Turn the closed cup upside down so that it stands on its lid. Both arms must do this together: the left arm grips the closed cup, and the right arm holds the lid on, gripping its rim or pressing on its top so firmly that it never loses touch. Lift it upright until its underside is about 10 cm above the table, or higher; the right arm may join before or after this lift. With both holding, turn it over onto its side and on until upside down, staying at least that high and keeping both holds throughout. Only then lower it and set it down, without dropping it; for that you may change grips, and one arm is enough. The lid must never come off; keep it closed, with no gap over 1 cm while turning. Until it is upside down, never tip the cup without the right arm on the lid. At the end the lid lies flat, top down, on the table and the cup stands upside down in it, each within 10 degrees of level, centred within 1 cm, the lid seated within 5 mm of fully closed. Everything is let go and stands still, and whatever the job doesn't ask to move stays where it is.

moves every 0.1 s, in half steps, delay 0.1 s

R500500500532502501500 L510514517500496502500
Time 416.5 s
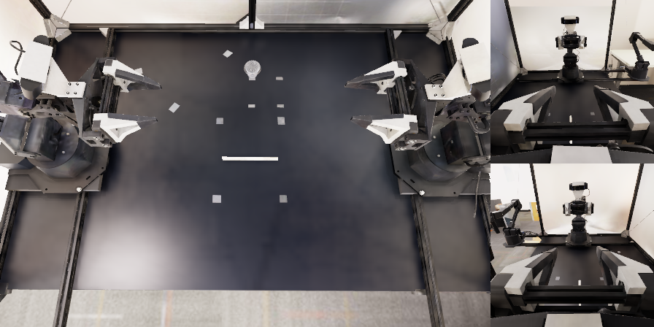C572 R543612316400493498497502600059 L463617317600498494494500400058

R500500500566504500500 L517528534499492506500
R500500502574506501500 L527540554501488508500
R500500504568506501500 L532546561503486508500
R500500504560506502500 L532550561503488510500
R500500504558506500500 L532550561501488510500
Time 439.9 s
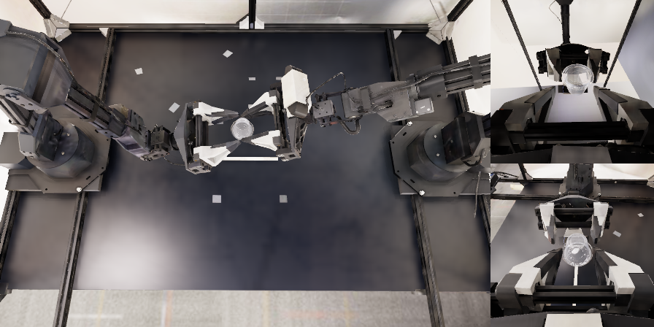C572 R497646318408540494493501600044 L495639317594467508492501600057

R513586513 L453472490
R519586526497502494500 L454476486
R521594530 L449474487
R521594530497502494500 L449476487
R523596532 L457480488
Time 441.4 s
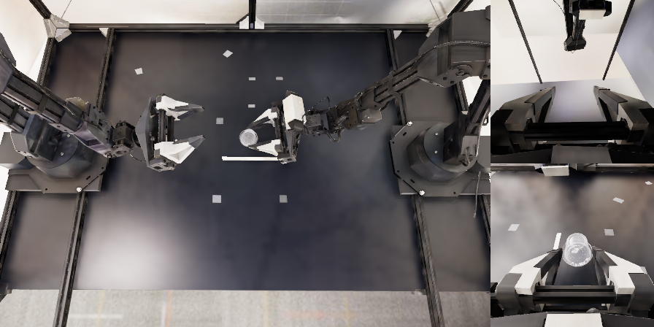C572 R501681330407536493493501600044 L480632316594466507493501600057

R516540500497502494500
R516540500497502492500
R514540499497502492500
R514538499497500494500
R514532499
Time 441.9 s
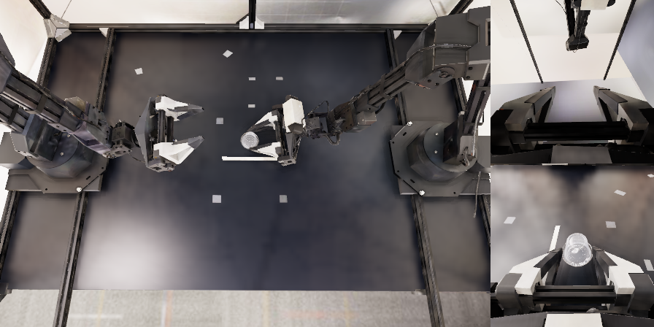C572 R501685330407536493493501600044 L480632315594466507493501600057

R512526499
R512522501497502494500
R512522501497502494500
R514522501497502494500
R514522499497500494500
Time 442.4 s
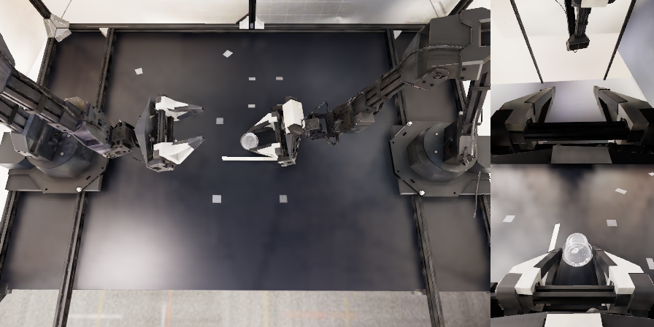C572 R501687330407536493493502600044 L480632315594466507493501600057

R512516501
R512516499
R512516501499502494500
R508514501
R510514499
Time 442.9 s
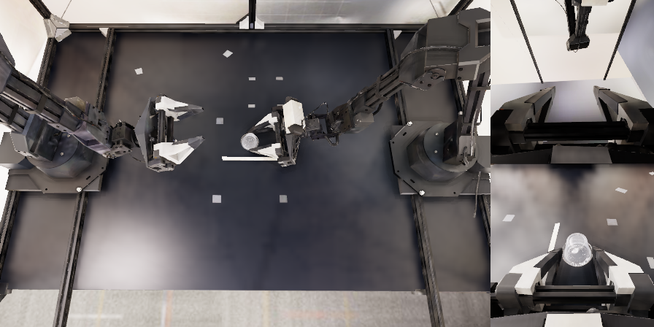C572 R501687330407536493493502600044 L480632315594466507493501600057

R508514499
R508512497
R508512497
R504504498500500496515
R498496498500500496515
R508488499500500498510
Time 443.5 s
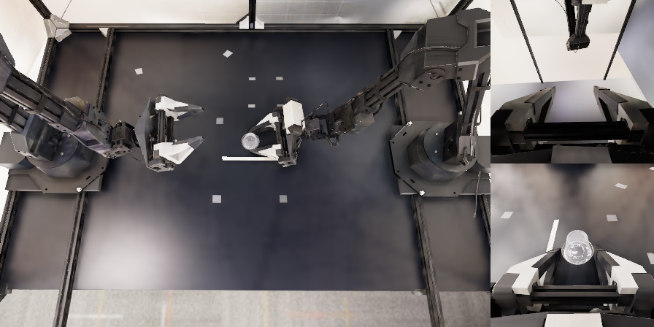C572 R502688330408538493494502600052 L480632315594466507493501600057

R520482498
R542468500
R555456503
R563436504
R565422506501500508500
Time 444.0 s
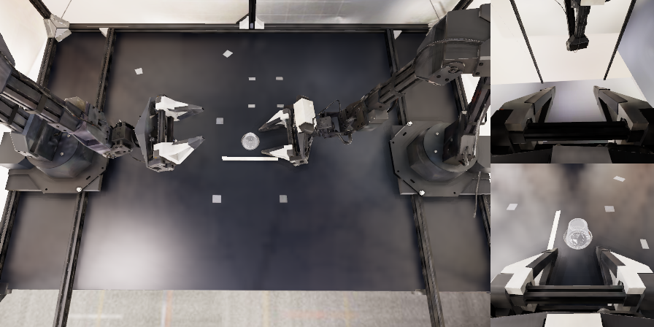C572 R512685330409541494494503600058 L480632315594466507493501600057

R559420504501498506500
R551426503
R528450499
R510470497
R500484498
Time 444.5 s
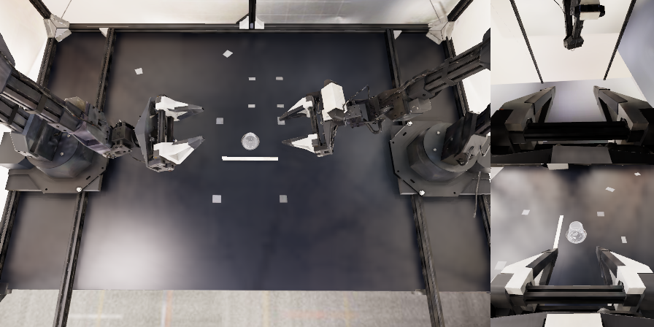C572 R521674331409540493494503600058 L480632315594466507493501600057

R496488498
R496486498
R496486498
R496490498
R496494498
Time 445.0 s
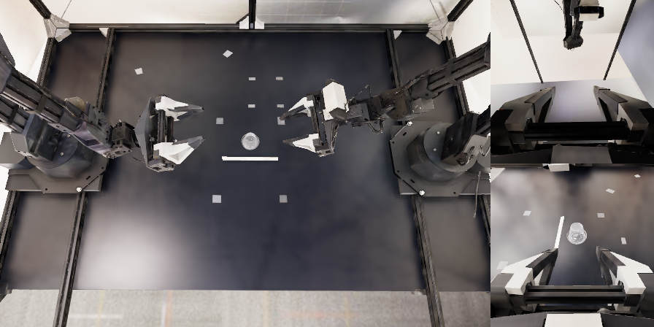C572 R522673331408539493493502600058 L480632315594466507493501600057

hold
hold
hold
hold
hold
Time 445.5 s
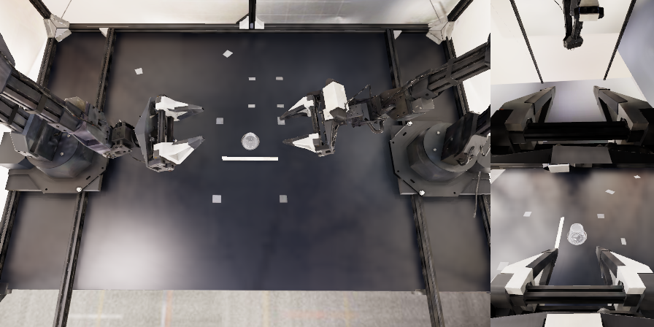C572 R522672331408539493493502600058 L480632315594466507493501600057

hold
hold
hold
hold
hold
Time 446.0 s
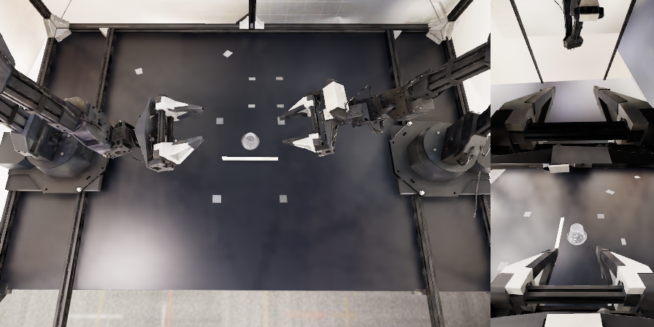C572 R522672331408539493493502600058 L480632315594466507493501600057

hold
hold
hold
hold
hold
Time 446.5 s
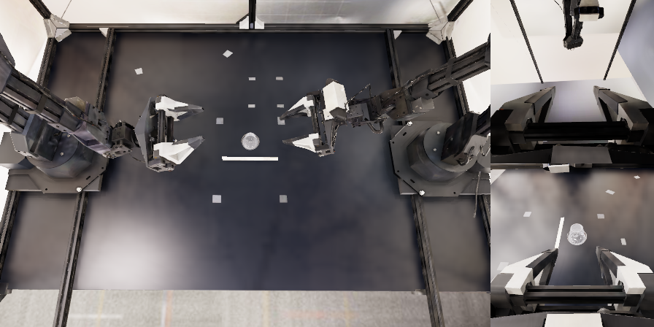C572 R521672331408539493493502600058 L480632315594466507493501600057

done
